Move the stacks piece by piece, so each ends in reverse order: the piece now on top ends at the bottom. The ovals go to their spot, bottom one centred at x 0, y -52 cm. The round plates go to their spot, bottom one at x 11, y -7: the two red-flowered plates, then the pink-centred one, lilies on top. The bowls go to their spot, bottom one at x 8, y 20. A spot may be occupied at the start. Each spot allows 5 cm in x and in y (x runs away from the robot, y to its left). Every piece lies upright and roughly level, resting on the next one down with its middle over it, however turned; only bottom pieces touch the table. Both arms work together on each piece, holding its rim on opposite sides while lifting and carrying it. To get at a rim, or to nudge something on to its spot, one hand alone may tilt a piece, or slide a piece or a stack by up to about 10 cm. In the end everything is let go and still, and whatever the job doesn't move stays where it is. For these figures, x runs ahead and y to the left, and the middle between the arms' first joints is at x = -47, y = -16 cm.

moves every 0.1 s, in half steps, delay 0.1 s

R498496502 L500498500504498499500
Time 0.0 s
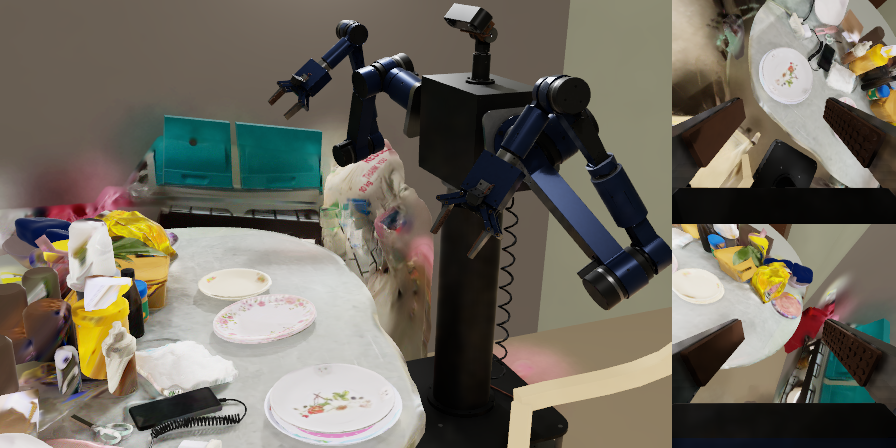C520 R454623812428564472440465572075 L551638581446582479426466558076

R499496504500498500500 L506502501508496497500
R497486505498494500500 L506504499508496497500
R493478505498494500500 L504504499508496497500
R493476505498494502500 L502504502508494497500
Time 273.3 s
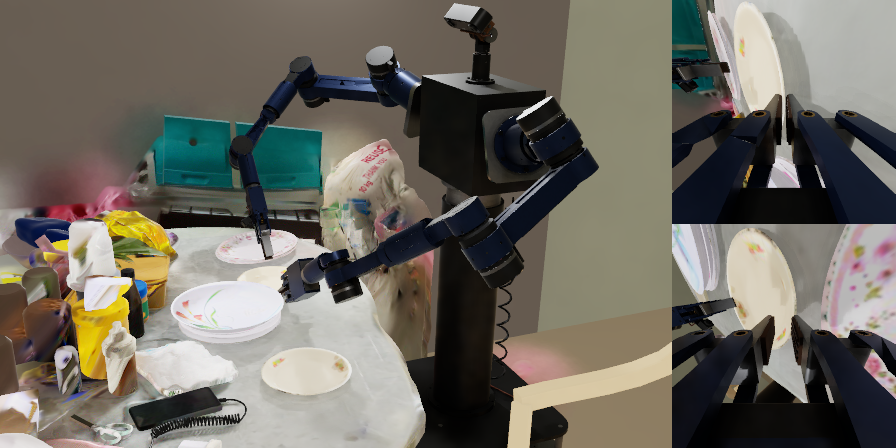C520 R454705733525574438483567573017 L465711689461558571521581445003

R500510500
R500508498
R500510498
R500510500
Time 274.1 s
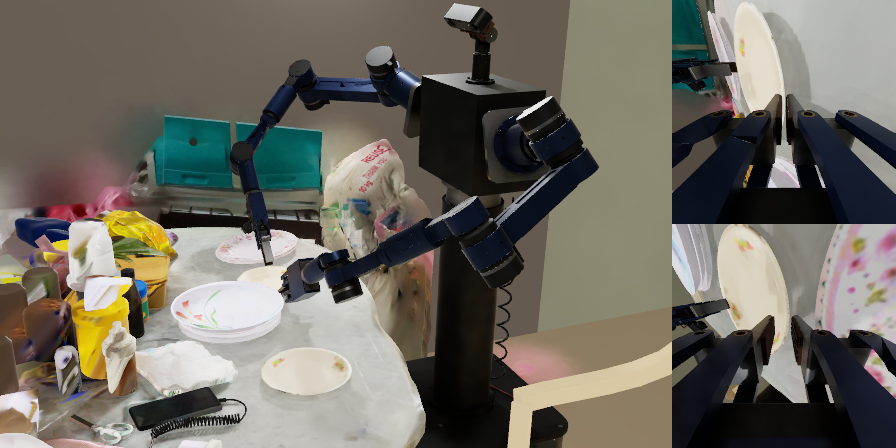C520 R454709733525574438483567573017 L465711689461558571521581445003

R502506498
R500506498
R500506498
R500504498
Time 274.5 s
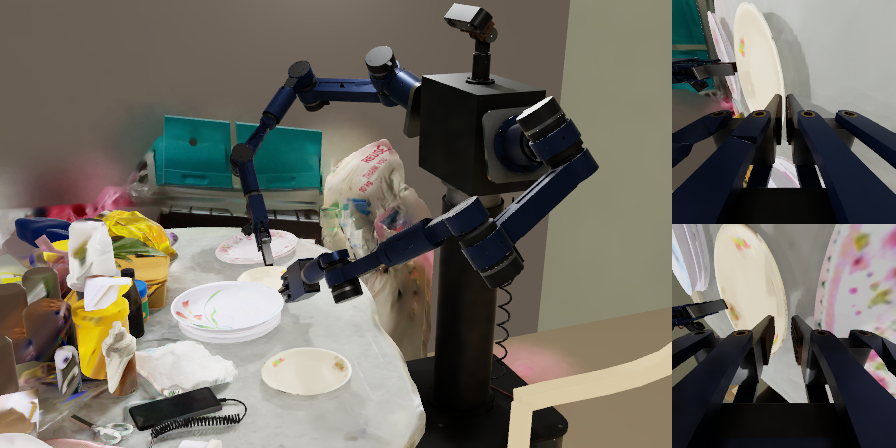C520 R454710733525574438483567573017 L465711689461558571521581445003

R502504498
R502502498
R502502498
R502504498
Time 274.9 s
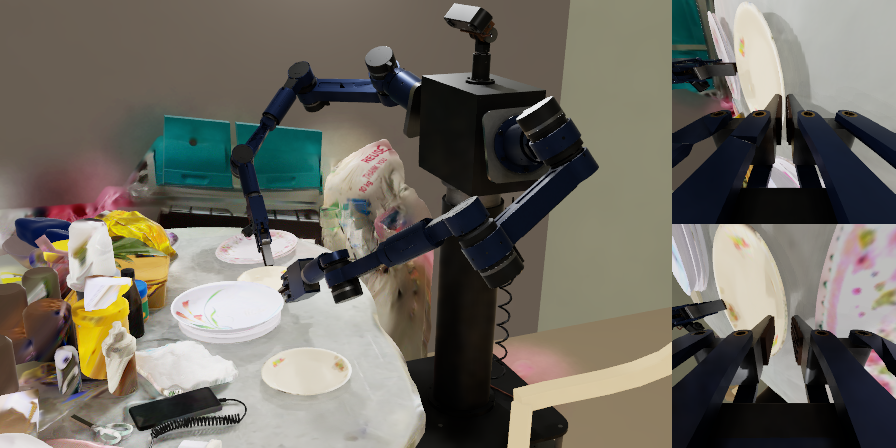C520 R455711732525574438483567573017 L465711689461558571521581445003

R501504496
R501504496
R502504498
R502504498
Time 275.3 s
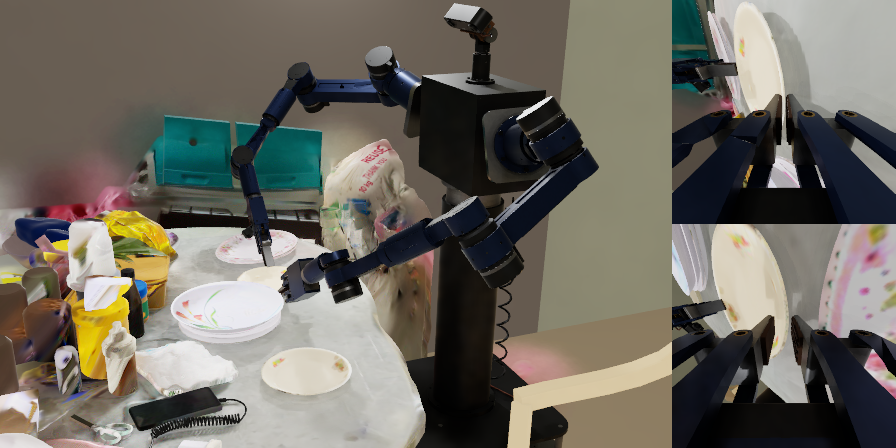C520 R455711731525574438484567573017 L465711689461558571521581445003

R502504498
hold
hold
R500500500500500500482
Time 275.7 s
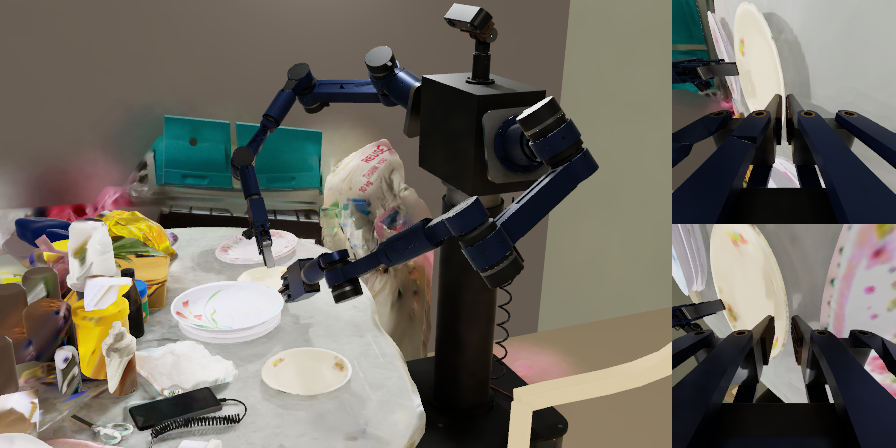C520 R455712731525574438484567572017 L465711689461558571521581445003

R500500500500500500482
R500500500500500500491
hold
hold
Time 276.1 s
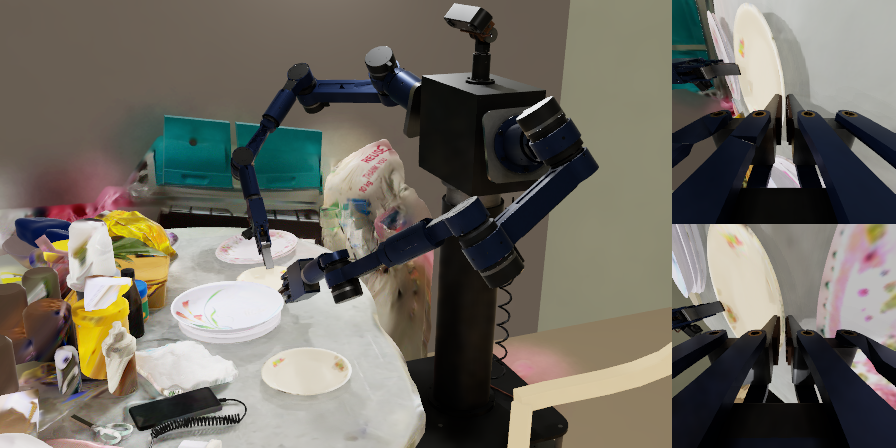C520 R455712731525574438484567573005 L465711689461558571521581445003

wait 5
R502488498 L500488498
R501476496 L501476496
R501476496 L501476496
R505478491 L503480491
R508478487500504498496 L506478485500502498497
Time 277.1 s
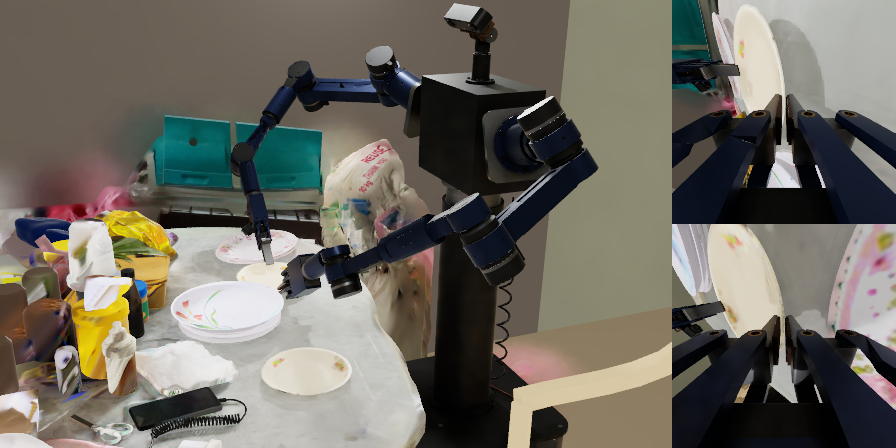C520 R455708730525574438484567573005 L466708688461558571521581445003

R508478485 L506478483
R510480484 L503480481
R511480482500504500496 L508480483
R511480482 L507480481500502498497
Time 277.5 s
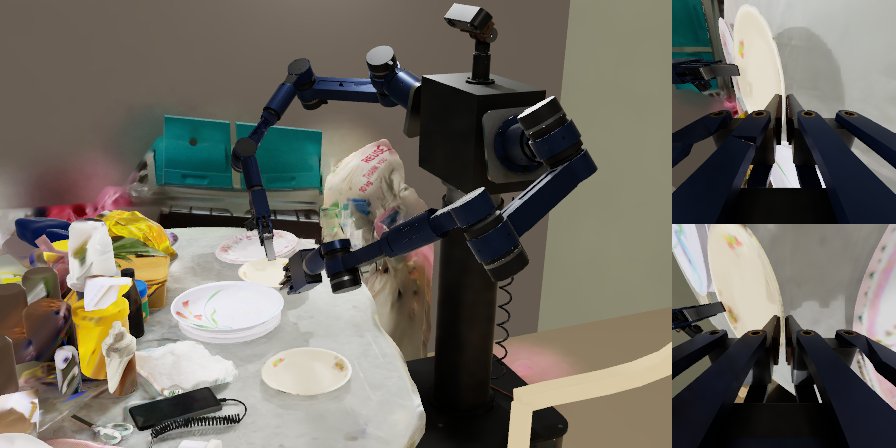C520 R457704727524574437486567573004 L467704685462559571521581445003

R511480482500502498496 L507482481
R511480482498502498496 L505482479
R511480482498504498496 L505482479
R513482482 L507482479500502498497
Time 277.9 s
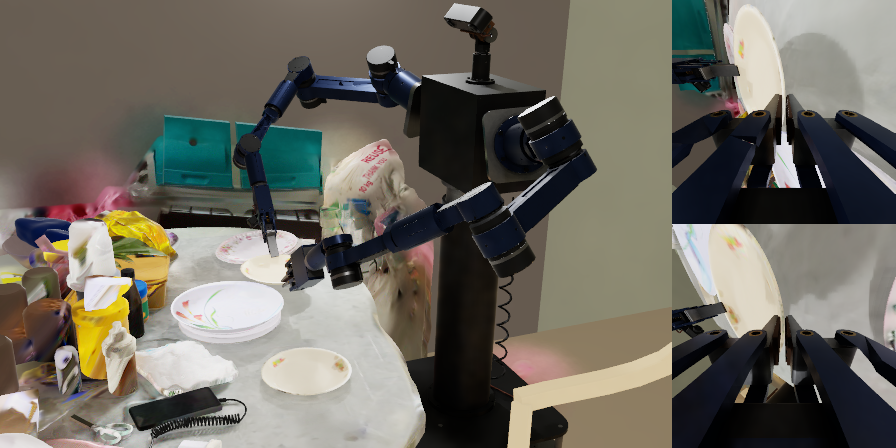C520 R459699723523573436487568573004 L469699680463559572520580444004

R513484480500504498496 L509484478
R511484478 L507484479
R513488478498502498496 L509488476500502500497
R513490476498504498496 L508490474
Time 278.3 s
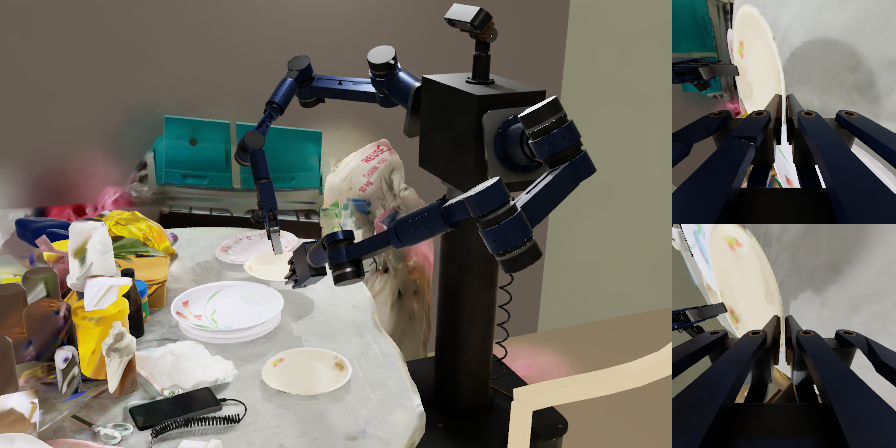C520 R462697719522573435489568572004 L471696677465560572520580444004

R515490478498504498496 L508490474498502498497
R515492478 L508494474
R515496478498502498497 L508496473498502500497
R515496476 L508496473
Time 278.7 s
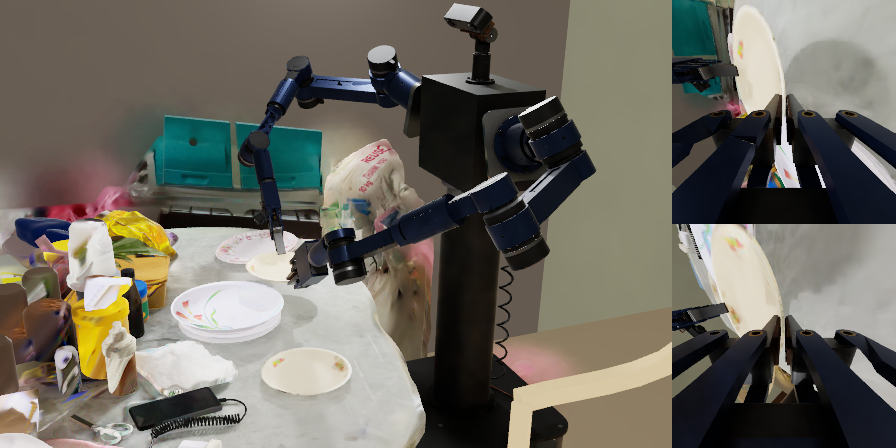C520 R464695714521571433491570571004 L473694672466560572519579442004

R517498475497502496497 L508498474
R514500474497504496497 L510500474500502500497
R515500476 L510500474
R517498475498502498497 L508500474498502498497
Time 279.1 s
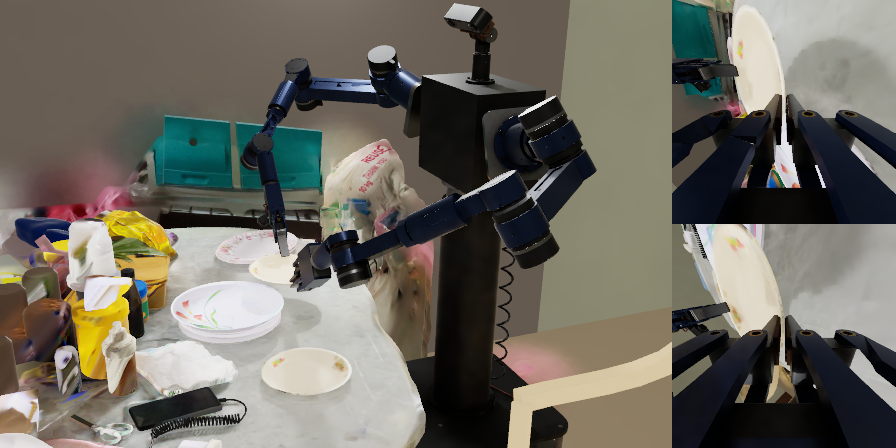C520 R467694709521570432492571570004 L475694666468561573518579442004

R514498474 L510500472
R515500476496502499497 L508500473
R514500474 L510500472498500498497
R515502476498502498497 L510500472
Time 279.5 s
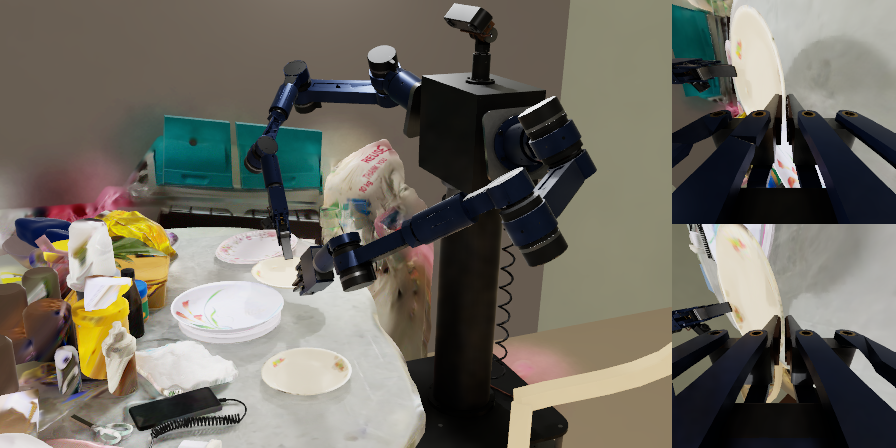C520 R470694704520568430493573568004 L477694661469562572518578441004

R514500474 L508500474
R514500474497502496497 L508500474500502500497
R512500474 L508500473
R512500474496502499497 L508500473498500498497
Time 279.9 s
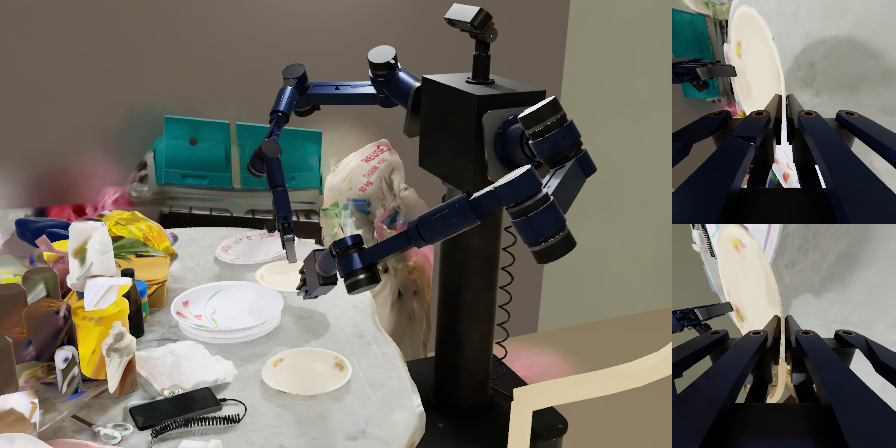C520 R472694699520567428495574567004 L479694656470562572518578440004

R514500474 L508500473
R514500474497500496497 L508500473
R512500472 L508500473498500500497
R510500474496502499497 L508500473
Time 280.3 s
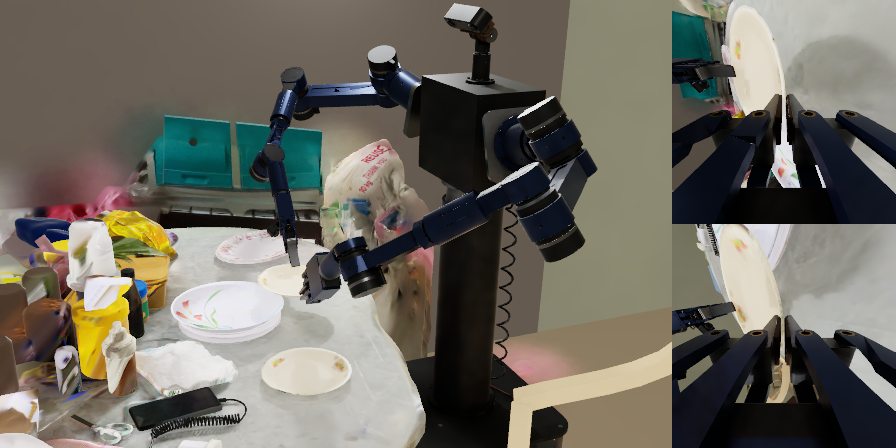C520 R474694693520565427495576565003 L481694650471563571518577439004

R512498472 L508500473498500498497
R514500474497500496497 L510502472
R510500472 L508500473
R510500472496500499498 L508500473
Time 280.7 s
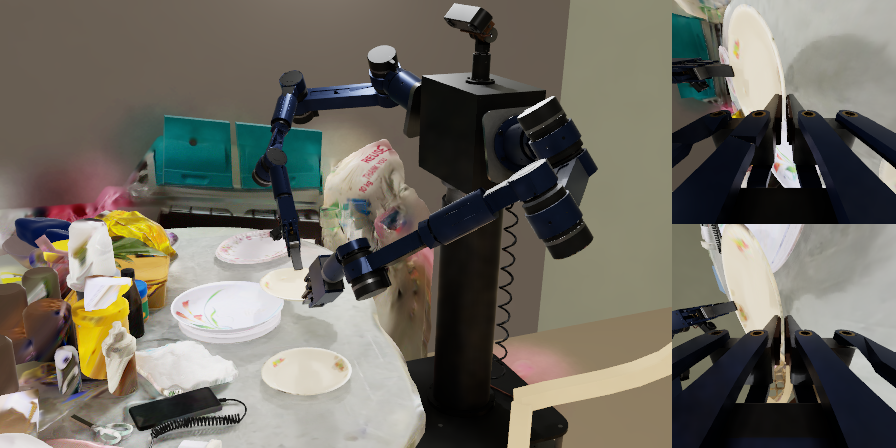C520 R476694687520563425496577563003 L483694644471565571518576438004

R510500472 L506500471498500498497
R510500474498500498498 L506500471
R510500472497500496498 L506500471
R510500472495502497498 L506500473498500500497
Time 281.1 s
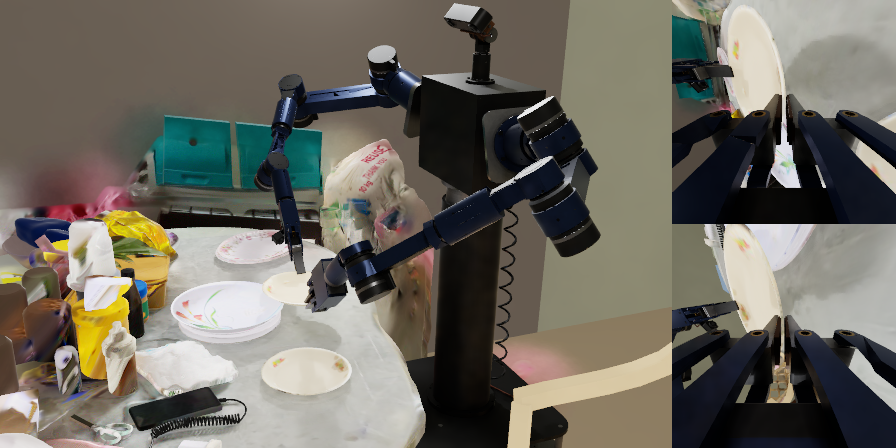C520 R478694682521561423496579562003 L485694639472565570518576437004

R508500473 L506502473
R510500472498500498498 L506500473
R510498470 L506500473498500498497
R508500473498500498498 L506500471
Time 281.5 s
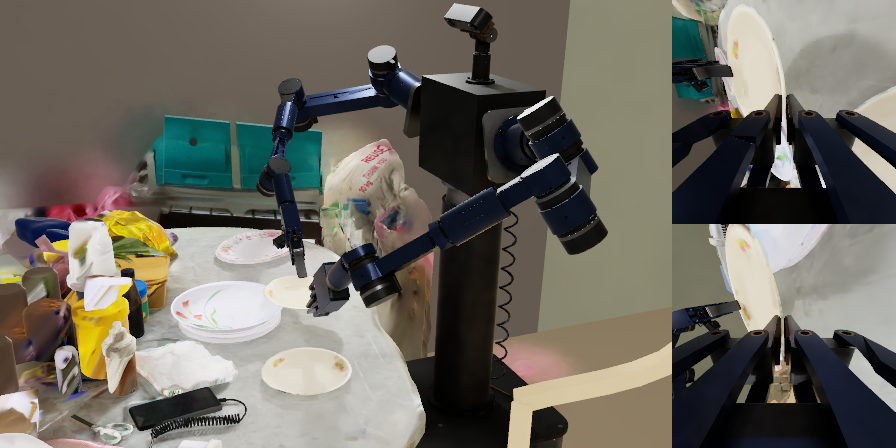C520 R479694676521559422497580560003 L486694633472566570518575436004

R508500473496500499498 L504500471
R508500473 L504500471
R508500471497500496498 L504502471498498498496
R508500471 L504500471
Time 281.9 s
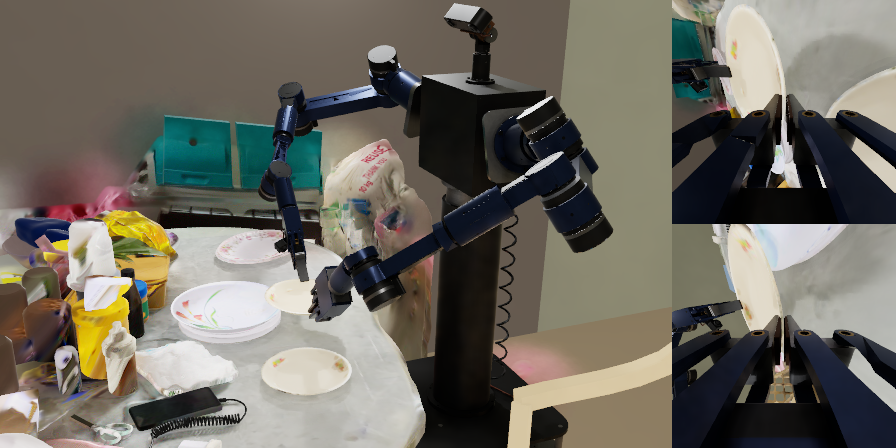C520 R480694670521557421497582558002 L487694627472567569518574435004

R506500473498502498498 L504500473
R506498471496502499498 L504500471498500500496
R506500473 L504500471
R508500473497500496498 L504500471
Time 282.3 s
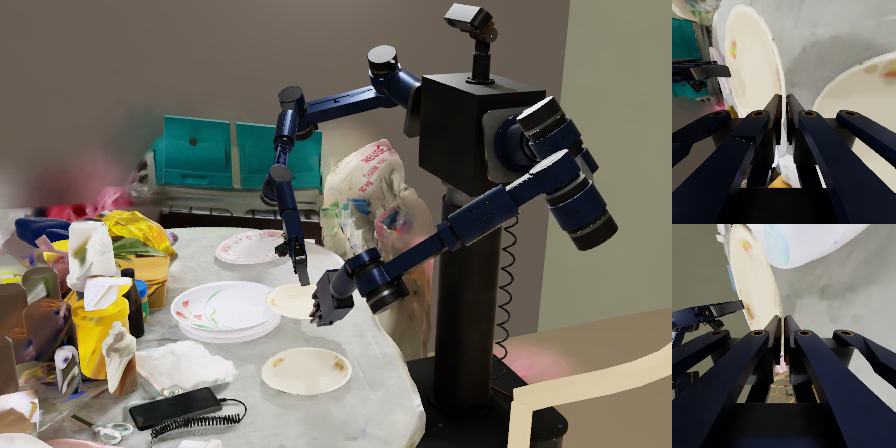C520 R481694664521555419498583556002 L488694621472568568519573434004

R508500471 L502500471498502498496
R506500471498502498498 L502500471
R506500471 L500500472
R506500473498502498499 L500502472
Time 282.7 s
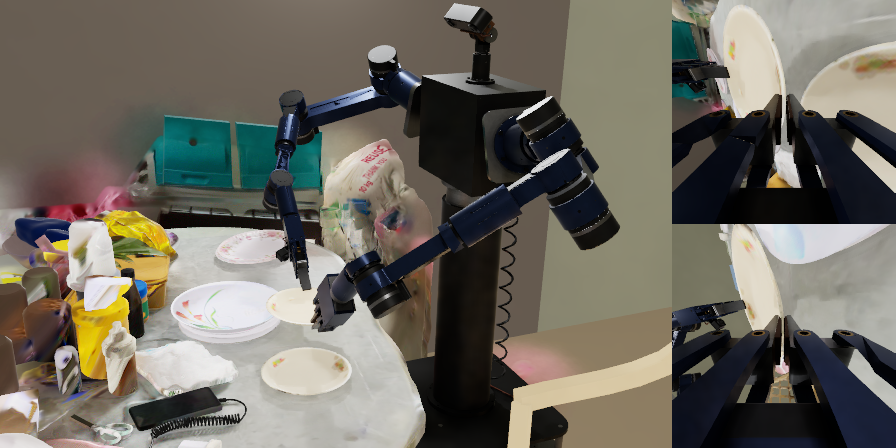C520 R482695657521553418498584554002 L489694614474569567518572433004

R506498473 L500500472
R506500473 L502500471
R504500471497502496499 L502500471498500498496
R506500471 L500500470
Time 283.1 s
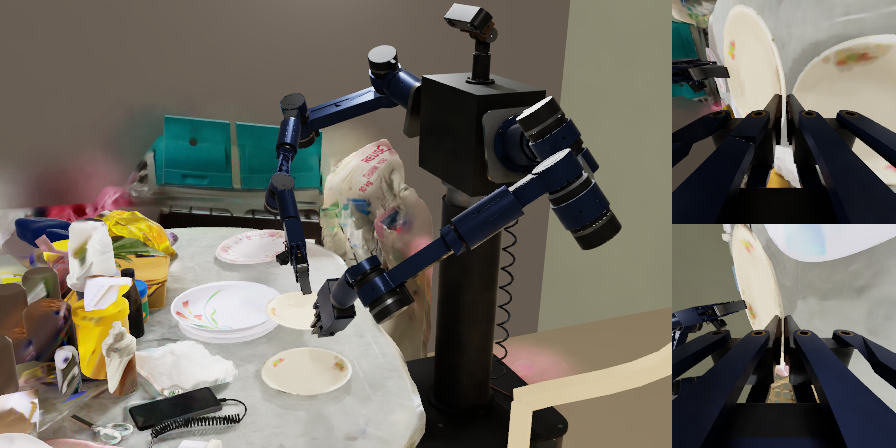C520 R483694652521552417499585553002 L489694609474569567519572433004

R506500471 L498500472500502500496
R506498471 L498500472
R506500471498502498499 L498500470498502500496
R506500473 L500500472
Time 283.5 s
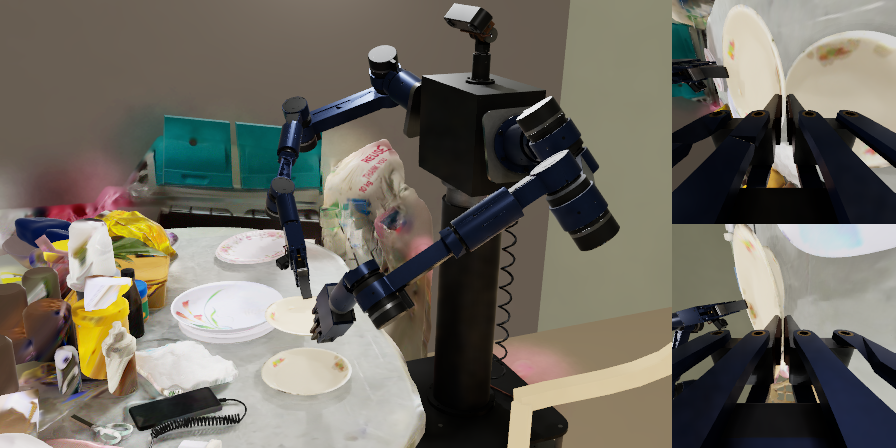C520 R483694646520551416500585552002 L489694603475570567518572433004

R506500473500504498499 L498502472
R504500471 L498502472500502498496
R506500471 L498500472
R504500471498502498499 L498500472
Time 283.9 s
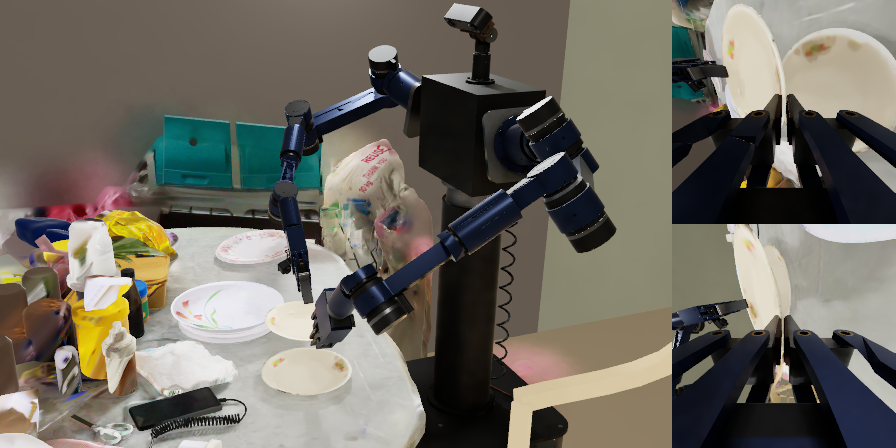C520 R484695640519550416501586551002 L489694597477570567517571432004

R504500471 L498502472500502500496
R504502473500504498499 L496502472
R506502473 L496504470
R506504473 L498506472500502500496
